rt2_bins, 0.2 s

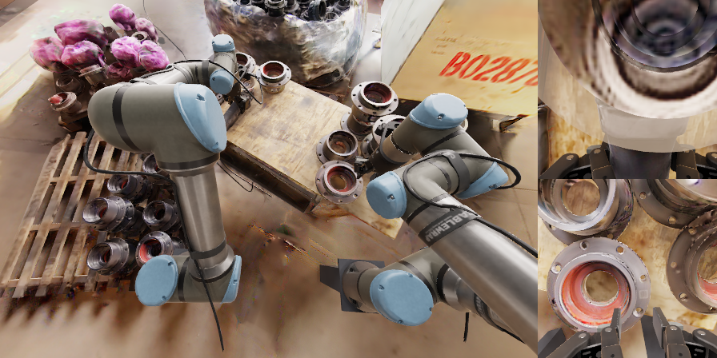R 338 -288 167, 0 0 -100, -26 -97 0, 38. L 732 219 37, 0 0 -100, -47 -88 0, 55. Camera 71 7 762, 38 5 -92, 6 -100 -3

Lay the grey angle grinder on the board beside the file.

0 128 128 128 128 128 128 144 128 128 128 128 128 128 212
